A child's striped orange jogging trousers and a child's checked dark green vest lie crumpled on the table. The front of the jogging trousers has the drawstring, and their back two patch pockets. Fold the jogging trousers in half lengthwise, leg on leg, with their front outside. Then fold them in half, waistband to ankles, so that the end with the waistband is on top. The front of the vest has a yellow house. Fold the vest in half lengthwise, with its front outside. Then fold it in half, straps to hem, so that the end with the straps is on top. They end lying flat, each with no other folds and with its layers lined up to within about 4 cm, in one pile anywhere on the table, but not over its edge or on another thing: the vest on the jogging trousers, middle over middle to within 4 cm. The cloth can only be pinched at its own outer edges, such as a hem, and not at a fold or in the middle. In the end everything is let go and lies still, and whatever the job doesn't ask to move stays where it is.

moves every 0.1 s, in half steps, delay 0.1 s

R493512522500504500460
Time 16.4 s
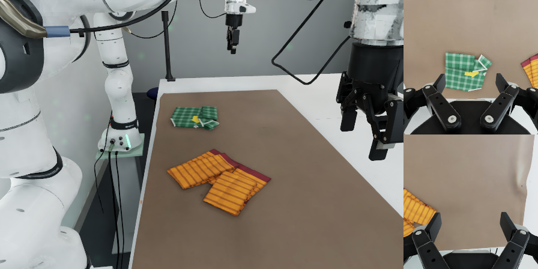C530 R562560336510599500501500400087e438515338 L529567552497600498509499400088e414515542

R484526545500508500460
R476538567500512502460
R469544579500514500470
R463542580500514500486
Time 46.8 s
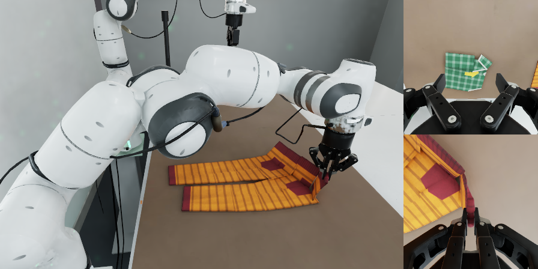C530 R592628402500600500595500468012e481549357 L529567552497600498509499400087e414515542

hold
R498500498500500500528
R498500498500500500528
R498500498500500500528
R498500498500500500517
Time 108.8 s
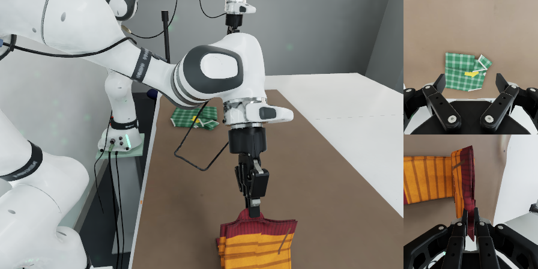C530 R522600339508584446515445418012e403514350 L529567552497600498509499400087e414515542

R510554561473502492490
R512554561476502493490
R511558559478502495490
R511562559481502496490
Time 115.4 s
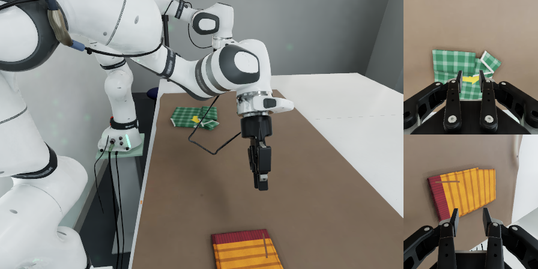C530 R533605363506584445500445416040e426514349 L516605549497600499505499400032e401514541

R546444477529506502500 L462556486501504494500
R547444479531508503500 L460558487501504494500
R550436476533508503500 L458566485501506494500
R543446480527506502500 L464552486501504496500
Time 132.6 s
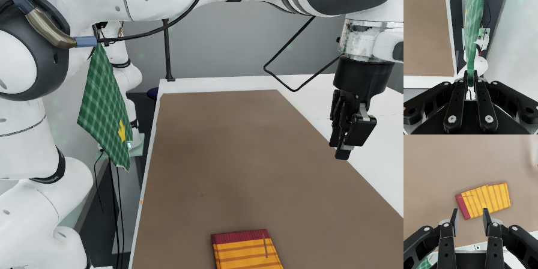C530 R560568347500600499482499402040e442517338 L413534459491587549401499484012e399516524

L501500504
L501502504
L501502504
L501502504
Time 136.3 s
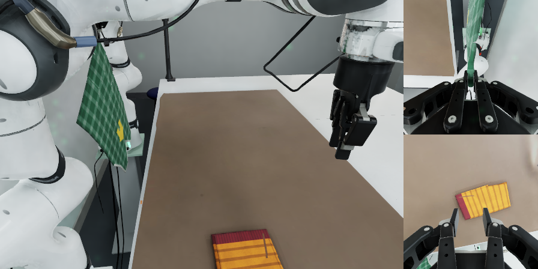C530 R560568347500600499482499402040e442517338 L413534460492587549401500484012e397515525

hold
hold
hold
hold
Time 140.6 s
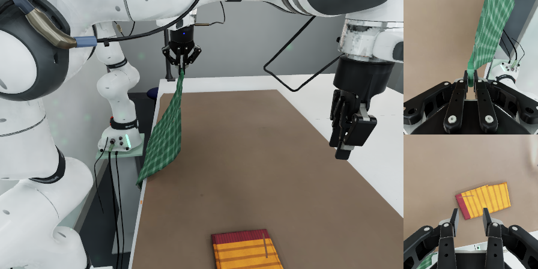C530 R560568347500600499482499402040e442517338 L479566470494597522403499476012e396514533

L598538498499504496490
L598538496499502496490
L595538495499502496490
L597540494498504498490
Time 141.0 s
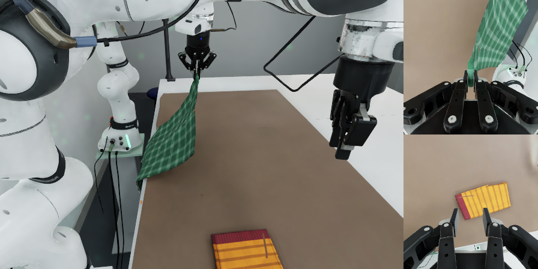C530 R560568347500600499482499402040e442517338 L491571472494598518403499475012e401514532

L600540496498504498490
L597540494498504498490
L599544494499502496490
L599548494499502496490
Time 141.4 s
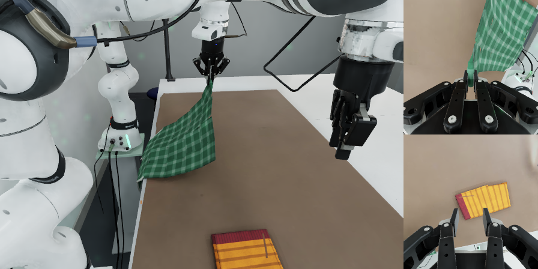C530 R560568347500600499482499402040e442517338 L505577475495599513404499474012e409515532

L595548493500504498490
L593554495500502498490
L593558495500502498490
L591558496500502498490
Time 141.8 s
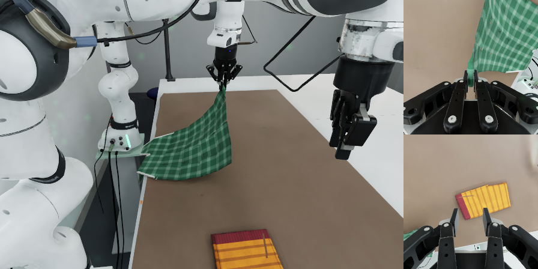C530 R560568347500600499482499402040e442517338 L515583476496599510404499472012e415516531

L589562496500502498490
L589564496500502498490
L585564495
L586566499500502500490
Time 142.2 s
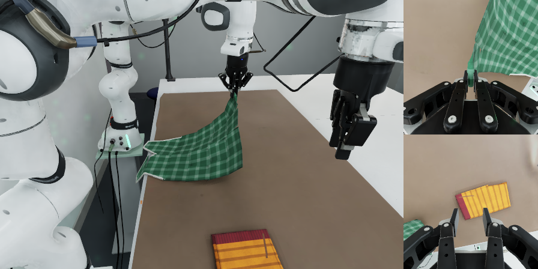C530 R560568347500600499482499402040e442517338 L527592479497600507405500470012e423518531

L586568499500502498490
L586568501500502498490
L585570505500500498490
L584570509500500500490
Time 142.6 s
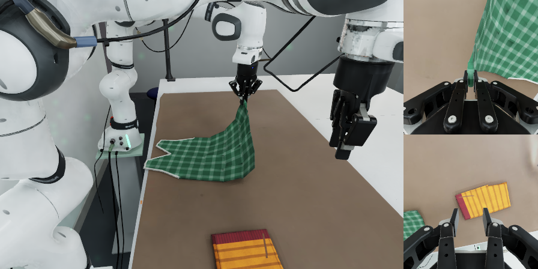C530 R560568347500600499482499402040e442517338 L538600483498600504405500468012e431521531

L581568512500500500490
L580566519500496500490
L580566525500490498490
L575564524502488498490
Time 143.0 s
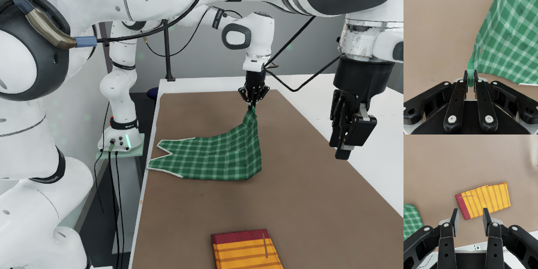C530 R560568347500600499482499402040e442517338 L546608487499600502406499465012e437524531

L571564531502486500490
L569564533502484500490
L567562532500482500490
L562560529500482500490
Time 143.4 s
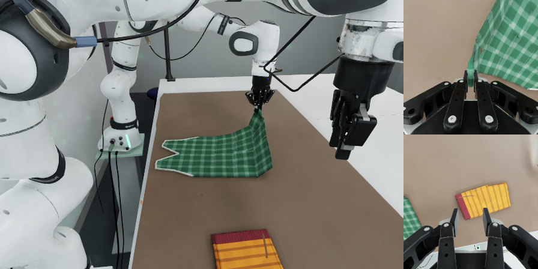C530 R560568347500600499482499402040e442517338 L555615496499600500409500458012e443527533

L556554522500484500490
L548548512500486500490
L542542503500490500490
L536538494500492502490
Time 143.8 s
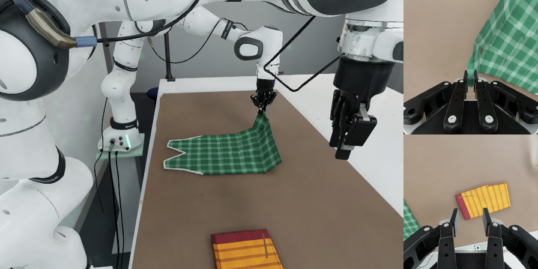C530 R560568347500600499482499402040e442517338 L562621505501600500413500450012e448531535

L531534491500492502490
L528532487500492502490
L527532486500494502490
L526532486
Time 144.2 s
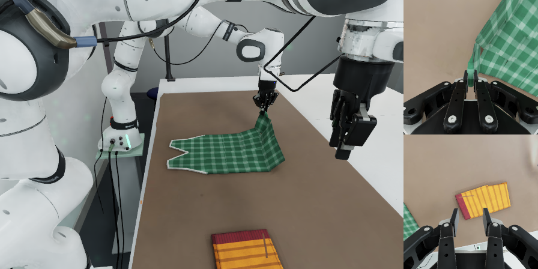C530 R560568347500600499482499402040e442517338 L565623508501600500415500448012e450532535

L526532486500494500490
L526532486
L523530483
L520528479
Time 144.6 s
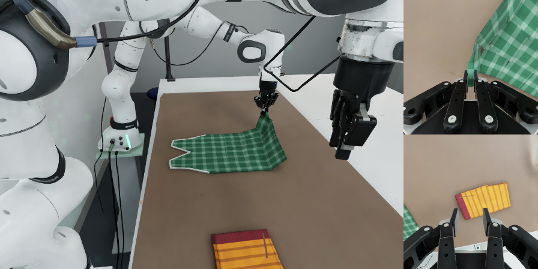C530 R560568347500600499482499402040e442517338 L566624510501600499416501446012e451533536

L517524476
L517524474
L516522472
L514524472
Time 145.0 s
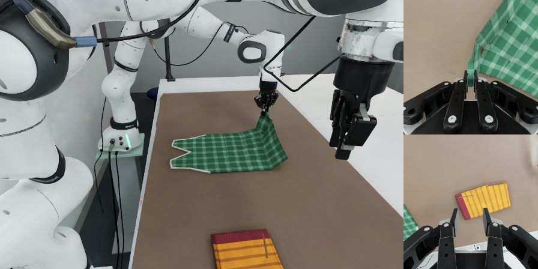C530 R560568347500600499482499402040e442517338 L567625511501600499416501445012e451533536

L514522472
L509518477
L507508486
hold
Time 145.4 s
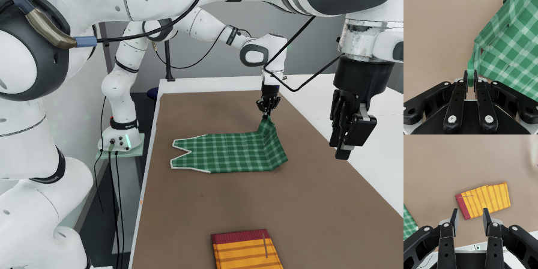C530 R560568347500600499482499402040e442517338 L569628508501600499417500445012e454535535

L497494507
L494492510
L492494510
L492496508
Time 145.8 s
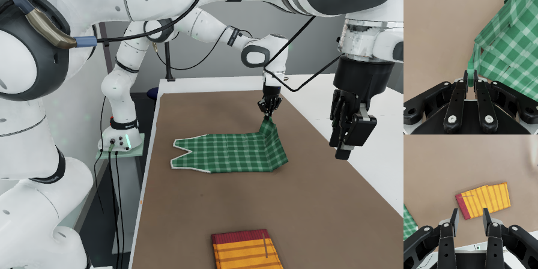C530 R560568347500600499482499402040e442517338 L570628507501600499417500445012e455536535

L491496506
L493496504
L493496504
L493496504
L495496503
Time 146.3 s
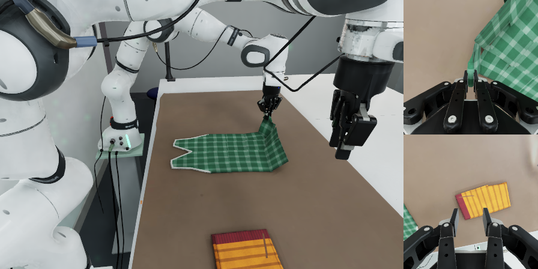C530 R560568347500600499482499402040e442517338 L570628507501600500417500445012e455536535

L495498503
L494500501
L494502501
L496504499
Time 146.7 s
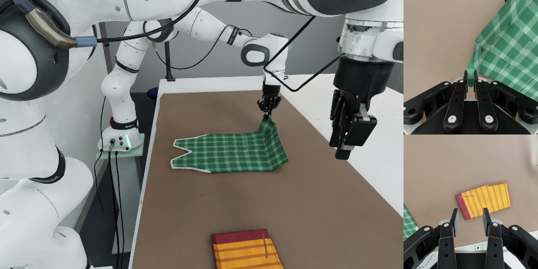C530 R560568347500600499482499402040e442517338 L569627508501600500417500445012e454536535

hold
hold
hold
hold
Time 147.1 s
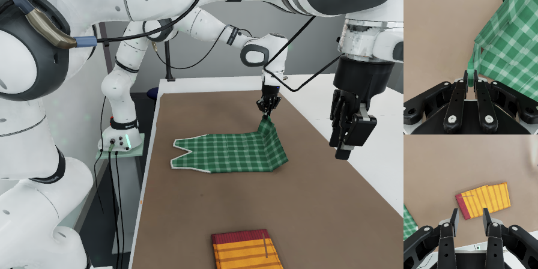C530 R560568347500600499482499402040e442517338 L568628508500600500417500445012e454536535

hold
L502500500498500500529
L502500500498500500529
L502500500498500500529
L502500498500500500519
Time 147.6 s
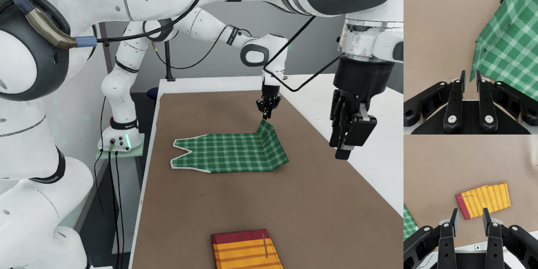C530 R560568347500600499482499402040e442517338 L569628508500600500417500445027e454536535

L502500498500500500507
hold
hold
hold
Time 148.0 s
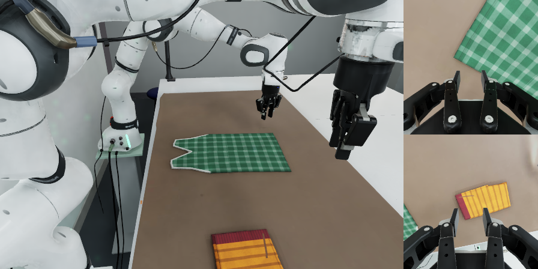C530 R560568347500600499482499402040e442517338 L569627508500600500417500445041e454536535

hold
hold
hold
hold
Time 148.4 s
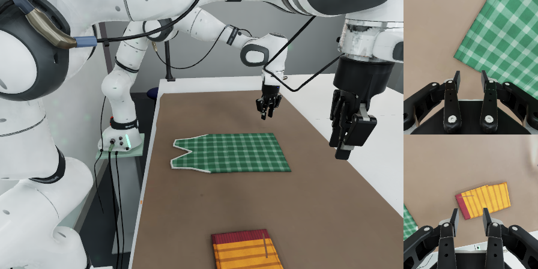C530 R560568347500600499482499402040e442517338 L569627508500600500417500445041e454536535

L502474498500500500505
L502448498500500500505
L491418479500500500505
L477398462
L466418442498482502500
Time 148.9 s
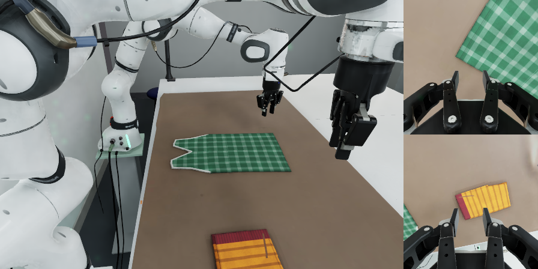C530 R560568347500600499482499402040e442517338 L569623507501600500417501445046e453535535

L460448431498466502500
L455484420498456502500
L452506415499452504500
L456516434499462504500
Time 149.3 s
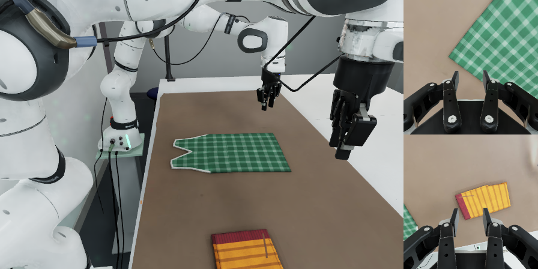C530 R560568347500600499482499402040e442517338 L564612496502600500426502432046e449532532

L455518436499464504500
L455518436498464502500
L457516438498464500500
L451520431498464500500
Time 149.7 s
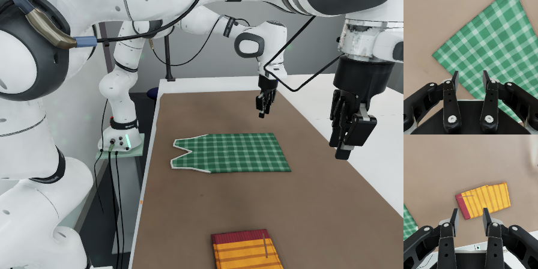C530 R560568347500600499482499402040e442517338 L559615485501600500441501419046e448531528

L449522428498462500500
L452522435498464500500
L452526433498466500500
L452530433498468500500
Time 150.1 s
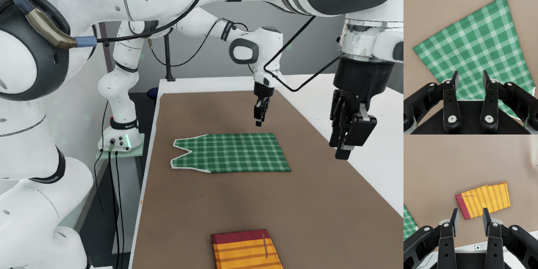C530 R560568347500600499482499402040e442517338 L553618474501600500457501410046e446531525

L449532430498468500500
L459524448498476500500
L459528448498476500500
L461532445498474500500
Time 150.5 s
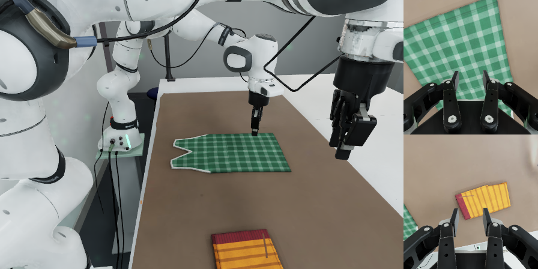C530 R560568347500600499482499402040e442517338 L546623463501600500470500405046e445531522

L457538436498470500500
L463532447500476500500
L465536444500476500500
L467538446500476500500
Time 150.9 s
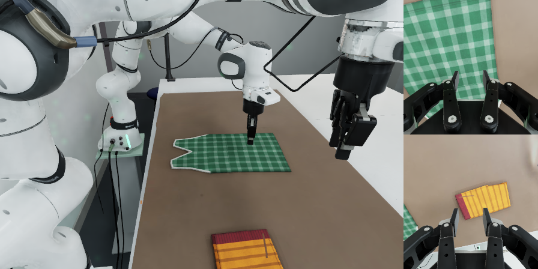C530 R560568347500600499482499402040e442517338 L540627454501600500483500401046e444531519

L471542447500476500500
L476542450500478500500
L488534466500484500500
L492530473502488500500
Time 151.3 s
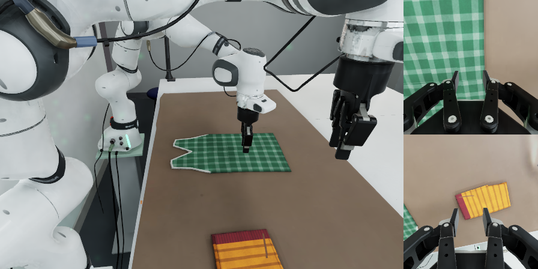C530 R560568347500600499482499402040e442517338 L535630447501600499494499400046e443531517

L495528479502490500500
L497526478502490500500
L497524478502490500500
L497524480502492500500
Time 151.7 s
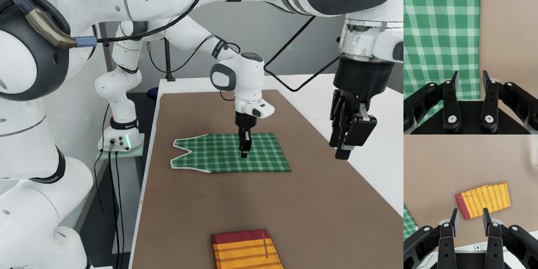C530 R560568347500600499482499402040e442517338 L533633443500600499500499400046e443532515

L500522482502492500500
L500522484502494500500
L502522483502494500500
L503520487
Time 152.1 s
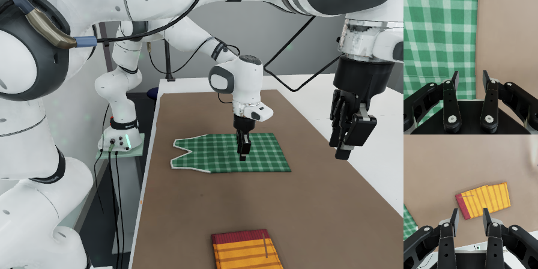C530 R560568347500600499482499402040e442517338 L531635441500600499504499400046e443532514

L506516490
L509514494
L511512495
L511512495
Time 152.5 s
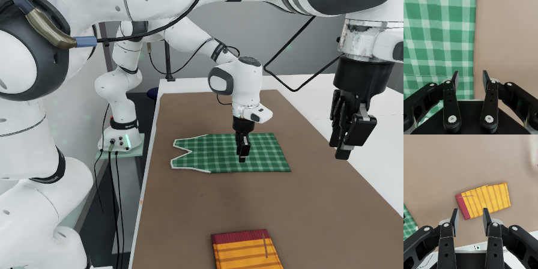C530 R560568347500600499482499402040e442517338 L530635440500600499505499400046e444533514

L511512495
L509512496
L509508496
L507504496
L506498499
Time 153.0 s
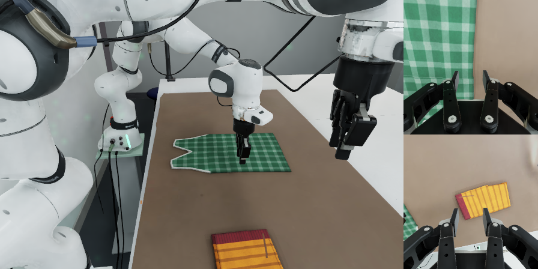C530 R560568347500600499482499402040e442517338 L531637439500600500505500400046e444534513

L504496499
hold
hold
L497500503
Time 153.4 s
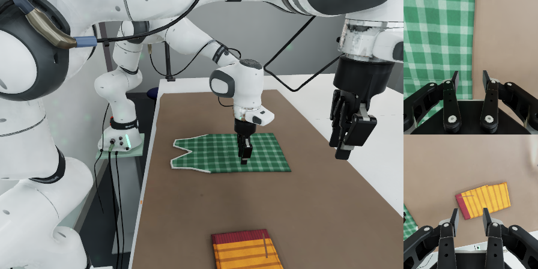C530 R560568347500600499482499402040e442517338 L532637439501600499505499400046e445534513

L497500503
L497500503
L497500503
L497500503
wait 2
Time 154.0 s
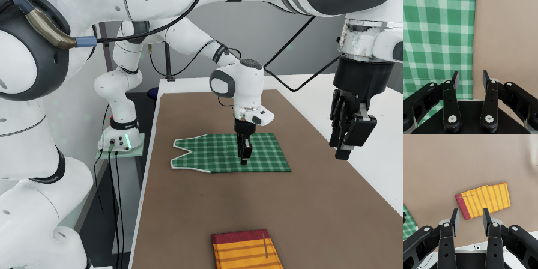C530 R560568347500600499482499402040e442517338 L532637439500600500505500400046e445534513

L496518501
L496534501
L496536501
L496542499
L495542497
L495540497
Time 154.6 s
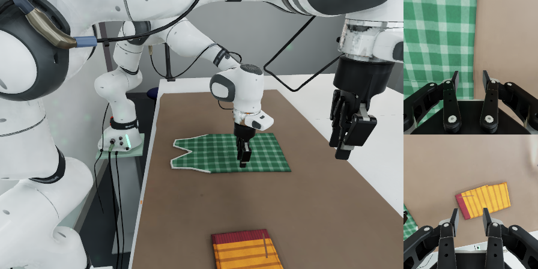C530 R560568347500600499482499402040e442517338 L531641439499600501505501400046e446536512

L495532497
L496526499
L498522498
L498522498
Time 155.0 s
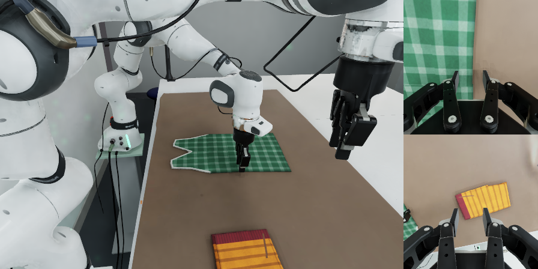C530 R560568347500600499482499402040e442517338 L531646439499600501505501400046e447537511

L498524498
L496526499
L496520501
L498514500499498496460
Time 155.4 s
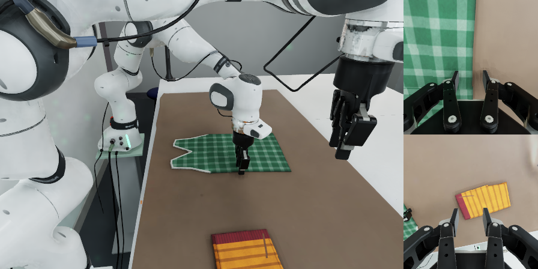C530 R560568347500600499482499402040e442517338 L531649439499600501505501400046e448537511

L498508500499498496460
L498508500497498497460
L495510495498500498471
L494514499498500498486
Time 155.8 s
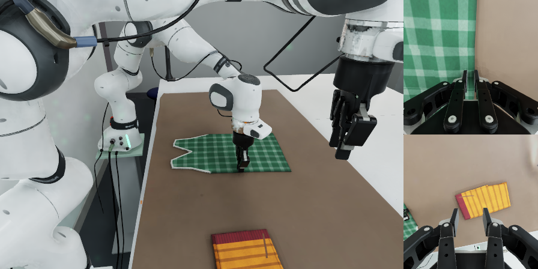C530 R560568347500600499482499402040e442517338 L531648439500600501506501400013e448537511

L497512503498500500489
L495512503498500500489
L495512503498500500489
L495512503
L495512503
L495512503
L495512503
L495512503
L495512503
L495512503
L495512503
L495512503
L495512503
L495512503
L495512503
L495512503
L495512503
L495512503
L495512503
L495512503
L495488513
L495464524494500499490
L496426538492502500490
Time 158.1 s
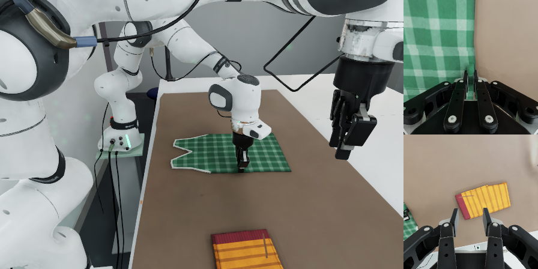C530 R560568347500600499482499402040e442517338 L531649438501600501505500400012e447537511

L496390552488502501490
L492358565486504501490
L484344575486506503490
L478346585482506502490
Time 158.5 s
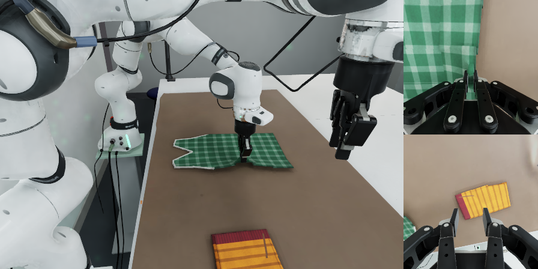C530 R560568347500600499482499402040e442517338 L534637444502600496506496400012e443532516

L475356588480506503490
L473374596476506503490
L473386605474506502490
L472408603474506502490
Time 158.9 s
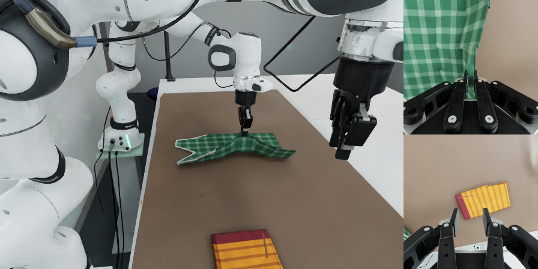C530 R560568347500600499482499402040e442517338 L535618457502599487506487401012e434524525

L474426600473506500490
L471442589473506500490
L470466585469504499490
L472484584465504498490
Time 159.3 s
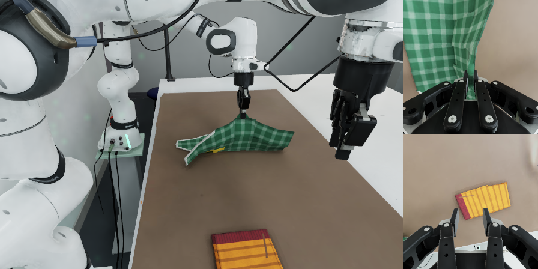C530 R560568347500600499482499402040e442517338 L534609472502597475506475403012e425519532

L475494580465504498490
L477510577462504496490
L480518572462504494490
L480524566461504492490
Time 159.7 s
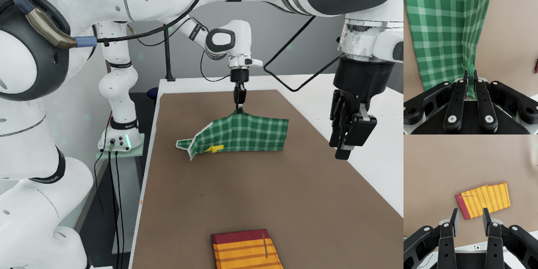C530 R560568347500600499482499402040e442517338 L533611486501591459507459409012e421517536

L483530561463502492490
L485534559463502492490
L487534552463502492490
L492542547465502492490
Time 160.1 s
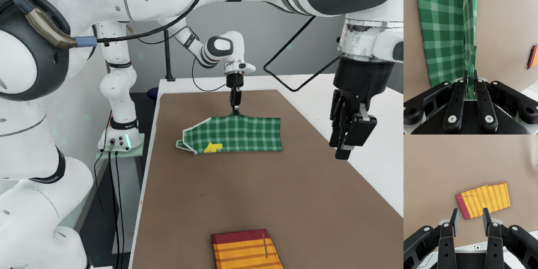C530 R560568347500600499482499402040e442517338 L531620498502582443507443418012e421517539

L497550540465504492490
L501554533468504493490
L505554521472506494490
L509548512478506493490
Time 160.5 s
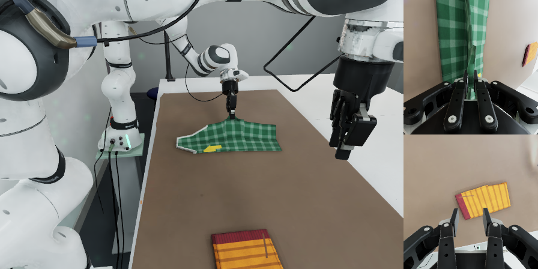C530 R560568347500600499482499402040e442517338 L529630507504574432507432427012e425518542

L511538504482506492490
L512526497484504493490
L513514495484504493490
L515504493486504493490
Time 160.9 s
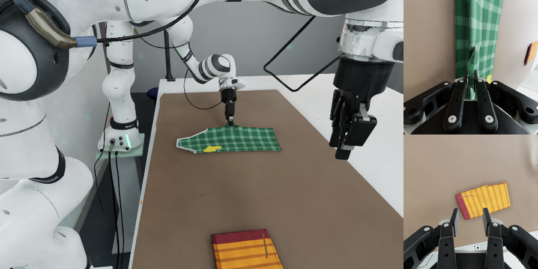C530 R560568347500600499482499402040e442517338 L528639510504570429507429430012e432521543

L515500493486504493490
L517502494488504492490
L517506494488504492490
L517510494490504492490
